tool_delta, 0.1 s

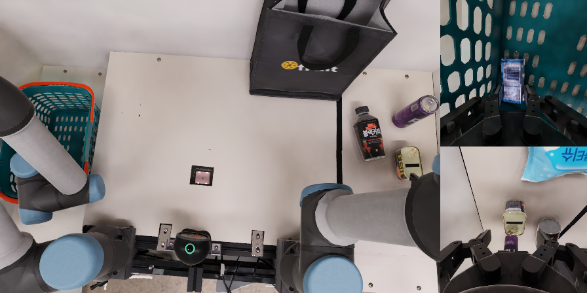R 578 905 118, -2 83 56, -100 0 -3, 80. L -583 1136 126, -24 97 -8, 96 25 14, 38. Camera 1019, 0 98 22, 100 0 0

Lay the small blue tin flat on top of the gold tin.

R500500500500500500499 L500500498500500500462
